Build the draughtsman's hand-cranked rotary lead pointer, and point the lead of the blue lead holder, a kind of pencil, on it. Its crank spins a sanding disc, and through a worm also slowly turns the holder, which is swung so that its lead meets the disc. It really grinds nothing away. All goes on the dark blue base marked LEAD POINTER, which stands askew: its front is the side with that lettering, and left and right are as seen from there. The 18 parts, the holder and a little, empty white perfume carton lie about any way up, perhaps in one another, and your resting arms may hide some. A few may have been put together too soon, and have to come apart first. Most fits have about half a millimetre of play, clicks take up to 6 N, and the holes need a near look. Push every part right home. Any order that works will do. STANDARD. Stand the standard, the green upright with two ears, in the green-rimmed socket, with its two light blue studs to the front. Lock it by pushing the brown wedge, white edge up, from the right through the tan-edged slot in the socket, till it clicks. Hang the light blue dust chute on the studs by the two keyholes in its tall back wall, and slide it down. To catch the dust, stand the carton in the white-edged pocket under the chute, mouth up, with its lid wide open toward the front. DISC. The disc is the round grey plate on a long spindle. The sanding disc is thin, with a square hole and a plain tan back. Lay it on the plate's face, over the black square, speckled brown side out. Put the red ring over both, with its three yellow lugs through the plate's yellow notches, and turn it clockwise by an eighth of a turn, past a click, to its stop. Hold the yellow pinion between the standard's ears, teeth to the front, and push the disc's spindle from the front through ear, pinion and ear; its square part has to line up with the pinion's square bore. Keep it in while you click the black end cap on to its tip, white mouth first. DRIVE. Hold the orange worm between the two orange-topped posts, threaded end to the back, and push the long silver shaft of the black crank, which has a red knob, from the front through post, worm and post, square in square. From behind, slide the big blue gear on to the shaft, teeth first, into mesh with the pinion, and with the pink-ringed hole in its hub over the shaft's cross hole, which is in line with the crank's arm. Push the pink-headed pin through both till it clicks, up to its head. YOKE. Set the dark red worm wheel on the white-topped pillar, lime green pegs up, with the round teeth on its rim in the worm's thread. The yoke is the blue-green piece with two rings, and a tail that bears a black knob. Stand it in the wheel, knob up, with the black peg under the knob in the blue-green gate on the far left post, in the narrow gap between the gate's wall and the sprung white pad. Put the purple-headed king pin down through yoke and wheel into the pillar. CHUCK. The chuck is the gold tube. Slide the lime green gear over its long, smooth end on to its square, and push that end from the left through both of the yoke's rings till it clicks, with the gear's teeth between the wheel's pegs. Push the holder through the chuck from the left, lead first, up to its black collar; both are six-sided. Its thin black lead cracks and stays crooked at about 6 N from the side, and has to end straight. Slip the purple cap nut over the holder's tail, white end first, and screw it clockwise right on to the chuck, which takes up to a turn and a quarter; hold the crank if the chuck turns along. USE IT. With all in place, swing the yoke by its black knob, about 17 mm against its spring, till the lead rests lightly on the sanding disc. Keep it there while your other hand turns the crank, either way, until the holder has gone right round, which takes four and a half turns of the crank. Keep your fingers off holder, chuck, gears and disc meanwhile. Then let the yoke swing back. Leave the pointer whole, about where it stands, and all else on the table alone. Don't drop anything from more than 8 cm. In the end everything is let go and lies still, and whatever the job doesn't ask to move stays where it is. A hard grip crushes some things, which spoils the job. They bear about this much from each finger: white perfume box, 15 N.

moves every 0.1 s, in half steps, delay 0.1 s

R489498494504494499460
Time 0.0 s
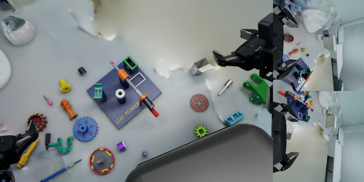C576 R563658326450557565580501560107e596654218 L412658267492558581600500510107e453651160

R479498488509486499460
R463500477513478498460
R453502469516472495467e539474454
R449506464516468495479e555468457
R455508464515468493490
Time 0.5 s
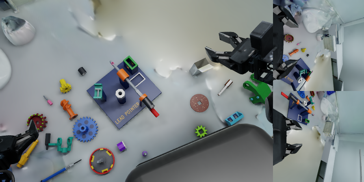C576 R554656323440549563568491573052e600651212 L412658267492558581600500510107e453651160

R455508466515470493500
R452506467517468493500
R454506467519468494500e556468496
R458508469519468494500e558468505
R460512467517468493500
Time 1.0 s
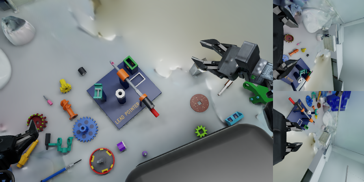C576 R542655315426542552545473585046e611644208 L412658267492558581600500510107e453651160

R460510469517468493500
R461510472517468493500
R462510474519468494500
R465510478518468496500
R467510478518468496500
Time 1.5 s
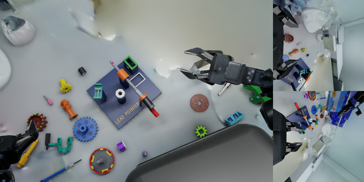C576 R531656308414537534515454588046e619641214 L412658267492558581600500510107e453651160

R469512479521468494500
R469512479521468494500
R472512482519468494500
R472512482521468494500
R474512485521468494500
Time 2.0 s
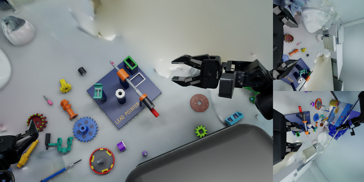C576 R524659303408537517491440580046e623640223 L412658267492558581600500510107e453651160

R474514483521468494500
R475514485521470494500
R477516486521468494500
R479516487521468494500
R480516489521468494500
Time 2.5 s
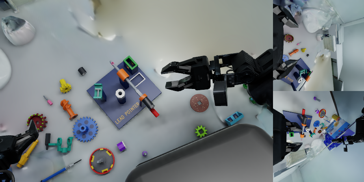C576 R518663298408539497467428561046e623640236 L412658267492558581600500510107e453651160

R481516487520468496500
R482516490522470497500
R484518490523470495500
R486518491521468494500
R487520494521468494500
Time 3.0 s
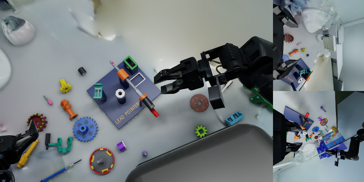C576 R513668293414546478449420532046e618641251 L412658267492558581600500510107e453651160

R489522496521470494500
R491522495520470496500
R492522493522468497500
R493524496522468497500
R492524497520470496500
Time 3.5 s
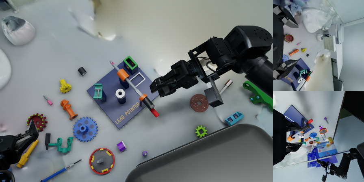C576 R512674290423554465441419503046e611641262 L412658267492558581600500510107e453651160

R495526496520470496500
R497526497520468496500
R496522499518472496500
R496516501516476497500
R497514497513480498500e485484531
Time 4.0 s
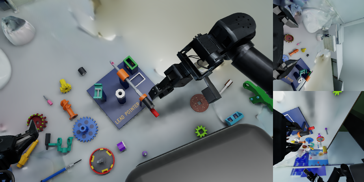C576 R512682289437564456441424474046e603640271 L412658267492558581600500510107e453651160

R496506499506490500500e502482524
R501506503507492498500
R502510501509490499500
R499510497506488500500
R498508499506490500500e500480523
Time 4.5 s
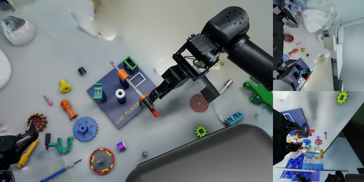C576 R512685288443568454444427462046e600638275 L412658267492558581600500510107e453651160

R498506499507490498500e506476525
R506506502510490497500
R500504500504494499500
Re502492507
Re504492508
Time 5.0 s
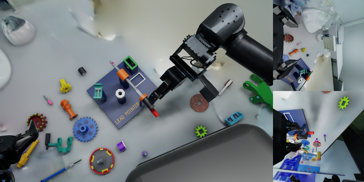C576 R512686287446570454446429455046e600636278 L412658267492558581600500510107e453651160

R503500503
hold
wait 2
R497502501
R494506500
R491508497
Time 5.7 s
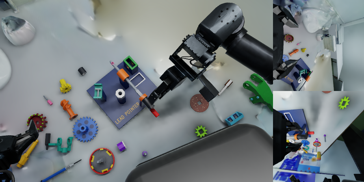C576 R512687288447571454446429454046e600635280 L412658267492558581600500510107e453651160

R491506497e507482515
R491506497e510476520
R499510502
R494508498
R492506497
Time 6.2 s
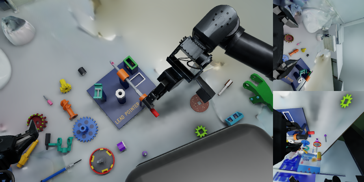C576 R510688287446571454446429454046e601632282 L412658267492558581600500510107e453651160

R491508495e501484515
R491508495e503482516
R499510497
R495508496
R494508494
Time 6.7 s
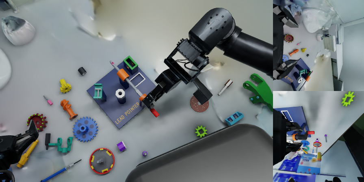C576 R509690287446571454446429454046e601631283 L412658267492558581600500510107e453651160

R492508491e499492508
R492510491e499490510
R498508495
R495508496
R494508494
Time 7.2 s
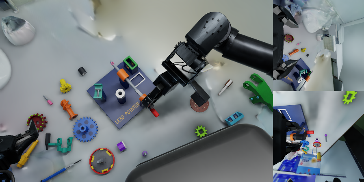C576 R507692285446571454446429454046e600630284 L412658267492558581600500510107e453651160

R494504494
R498504495
R499502497
hold
R499502496
R499502496
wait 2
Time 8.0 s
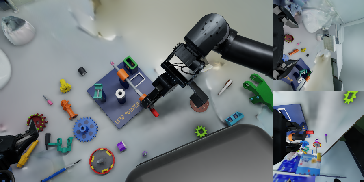C576 R507693285446571454446429454046e600630284 L412658267492558581600500510107e453651160

hold
hold
R500500500500498500460
R500500500500498500460
R499500502501500498467
R501500503501500498478
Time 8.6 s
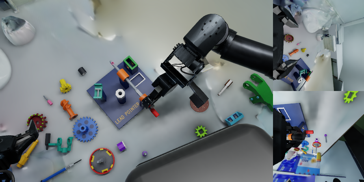C576 R506693284447571453446429454023e600631284 L412658267492558581600500510107e453651160

R501500503502500501478
R499500502502500501478
hold
hold
hold
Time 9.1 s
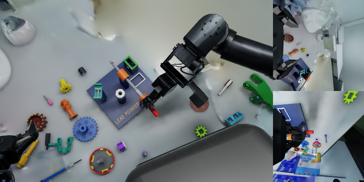C576 R506693284447571454446429454023e601631284 L412658267492558581600500510107e453651160

hold
R507500492
R514500484
R527500469
R534500461
R538502456
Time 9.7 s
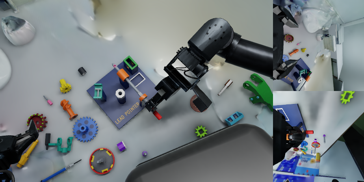C576 R511693280446571454446430454023e606630281 L412658267492558581600500510107e453651160

R536502455
R539502454
R539502454
R539502454
R539502454
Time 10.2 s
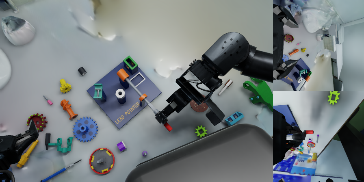C576 R518693271446571454446430454023e615628275 L412658267492558581600500510107e453651160

R539502454
R539502454
R543502449
R550502441
R554500436
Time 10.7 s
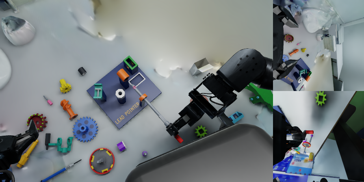C576 R528693260446571455446430453023e626623269 L412658267492558581600500510107e453651160

R536500455
R539502459
R549502455
R563502445
R543502462
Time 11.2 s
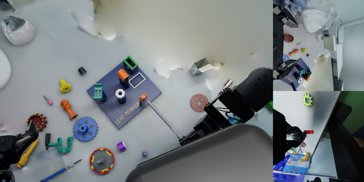C576 R538693249446571455447429453023e635613264 L412658267492558581600500510107e453651160

R548502485499502491490
R563502500501504490490
R579504504504502489490
R551504500503500492490
R545510511504506482490
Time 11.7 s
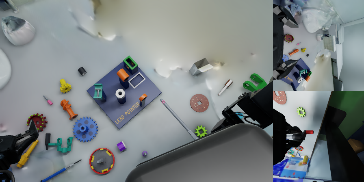C576 R552694248449575458441434453023e641600263 L412658267492558581600500510107e453651160

R552516528509512473490
R537512521506506481490
R518512515506506481490
R514520522512510472490
R506522525515512469490
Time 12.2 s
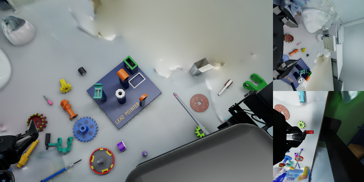C576 R561698254463587467426451454023e641596263 L412658267492558581600500510107e453651160

R499520523512514470490
R493520521512514472490
R491522520512512470490
R487522519512512470490
R482522517512512472490
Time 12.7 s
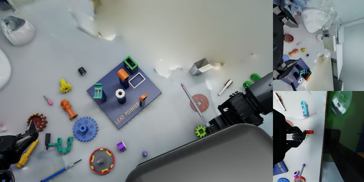C576 R563704262492598484409486461023e637609262 L412658267492558581600500510107e453651160

R480524516512514470490
R478524516512514470490
R473522512512512472490
R471522511513512473490
R463522509514512471490e433584486
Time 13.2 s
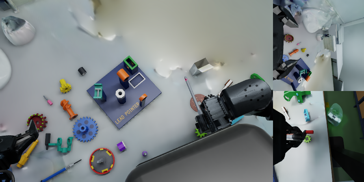C576 R560709266518598495405516472023e628626261 L412658267492558581600500510107e453651160

R458522505512512470490
R437518493510510478490
R429514486508508484490
R432510483505506487490e413496601
R461502504508498490490e438484589
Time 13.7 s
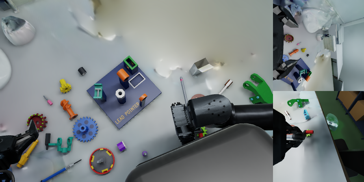C576 R549714264540592499409539485023e611641262 L412658267492558581600500510107e453651160

R470506513508496494490
R472514501
R475516494501500498490
R481514494
R485512495503498497490e470498521
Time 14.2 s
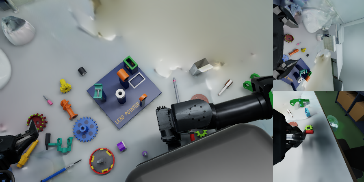C576 R542717264544590502411544487023e600641272 L412658267492558581600500510107e453651160

R487510495e469492528
R487506502
R489506502
R488506498501500498490
R489506496e476492519
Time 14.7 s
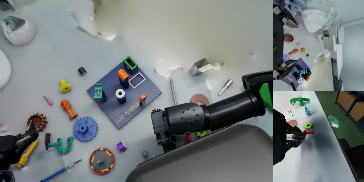C576 R540719264546589504412546487023e595641275 L412658267492558581600500510107e453651160

R491506497e476488526
R494502504
R497500503
hold
hold
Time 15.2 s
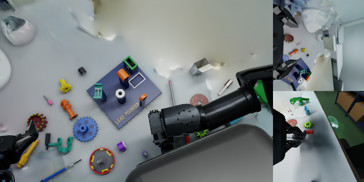C576 R538720263546589503412546488023e591640278 L412658267492558581600500510107e453651160

R497502501
R496504501502498501490
R498508499
R500510500e483490518
R500508500e482484523
R500506506
R499508504
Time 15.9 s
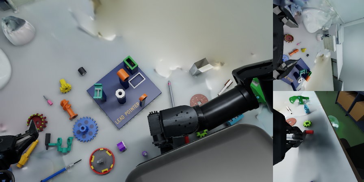C576 R538722263546589504412546487023e589638280 L412658267492558581600500510107e453651160

R500508500
R500508500e483488518
R501510498e480486521
R500504506
R499502504
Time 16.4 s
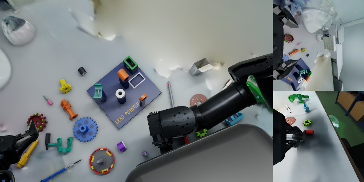C576 R538724263546589504412546487023e586637283 L412658267492558581600500510107e453651160

hold
Re488492511
Re490492511
hold
hold
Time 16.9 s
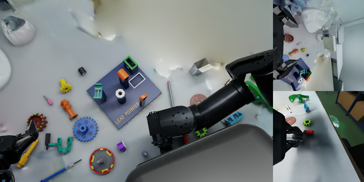C576 R538724263546589505412546487023e585635284 L412658267492558581600500510107e453651160

hold
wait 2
R502500501500500500514
R500500500500500500510
R500500500500500500507
Re493492508
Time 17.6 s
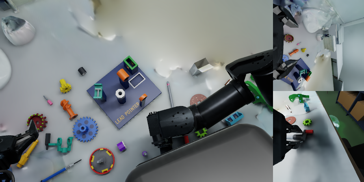C576 R538724263546589505412546487031e585635284 L412658267492558581600500510107e453651160

R492484499e487486514
R481466500
R477460500
R477460499
R485476499e481482519
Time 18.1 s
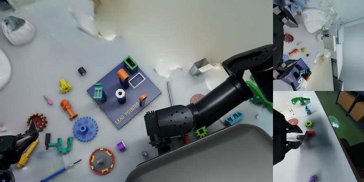C576 R535718263546589505412546487032e583633287 L412658267492558581600500510107e453651160

R492492499e484486516
R497498503
hold
hold
hold
R509492516502496505540
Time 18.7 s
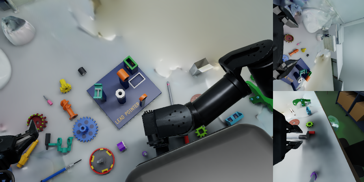C576 R534716263546589505412546487032e582630290 L412658267492558581600500510107e453651160

R518484534507492511540
R533476551510490514530
R538472557511488517511e559438531
R538474555509488516500e554436527
R538470562512488515500
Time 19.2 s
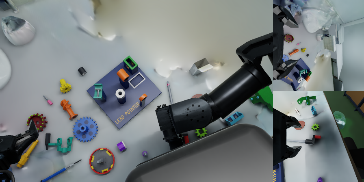C576 R539712272534593514408536482073e591622293 L412658267492558581600500510107e453651160

R539470564512488515500
R538472555510490514500
R538472555511490517500
R539470558511488517500
R540472556510490514500
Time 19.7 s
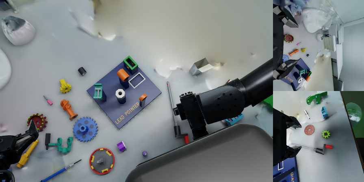C576 R547705286517595526406523474073e608609293 L412658267492558581600500510107e453651160

R538470557512490515500
R541470560511490517500
R540472556510492514500
R539470558512492515500
R538470557511490517500
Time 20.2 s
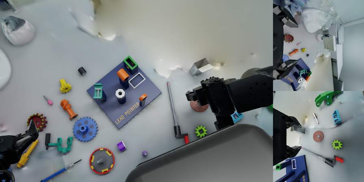C576 R556697301497593536407511464073e627596283 L412658267492558581600500510107e453651160

R540472556510492514500
R541474560512492515500
R538478562512490515500
R538480557511492512500
R525486538508496509500
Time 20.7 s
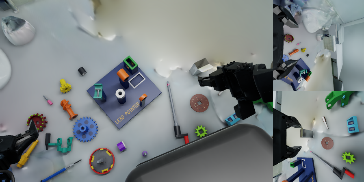C576 R564691314479588543411501454073e638591272 L412658267492558581600500510107e453651160

R512506527
R501522522
R497526516
R499524510
R500518506
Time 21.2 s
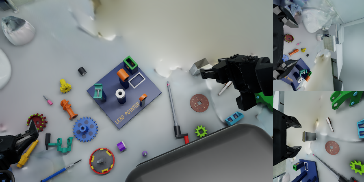C576 R564694319478587545411501454073e638591272 L412658267492558581600500510107e453651160

R501516504500498500500
R501514504
R501512504
R499512504
R499512504
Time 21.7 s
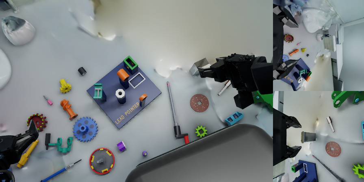C576 R564697321477586545411501454073e636592274 L412658267492558581600500510107e453651160

R501510503
R502506501e501508496
R503504499
R506506496
R506506496
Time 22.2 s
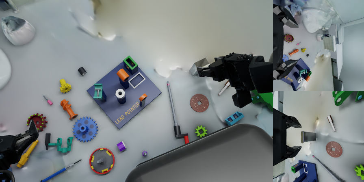C576 R563698322477587544411500453073e635593275 L412658267492558581600500510107e453651160

R504502499
hold
hold
hold
hold
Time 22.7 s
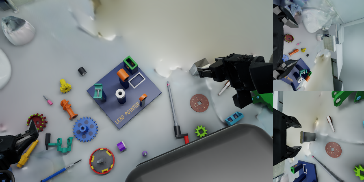C576 R564698322477587544411500454073e635593275 L412658267492558581600500510107e453651160

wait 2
R499504502
R497508503
R492510504500502500500
R493510502
R496508501
R496508501
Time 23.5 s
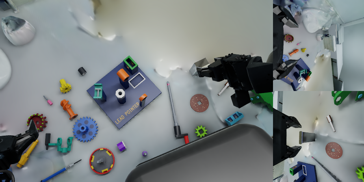C576 R564700323478587545411501455073e634594277 L412658267492558581600500510107e453651160

R493510502498502499500
R493512502
R495510502
R496506501
R496508501
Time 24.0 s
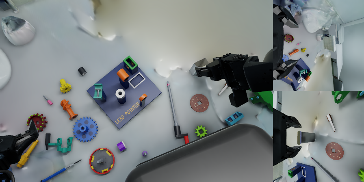C576 R563702324479587545411501455073e632595278 L412658267492558581600500510107e453651160

R495510502
R496510501
R494510500
R495512502
R495512502
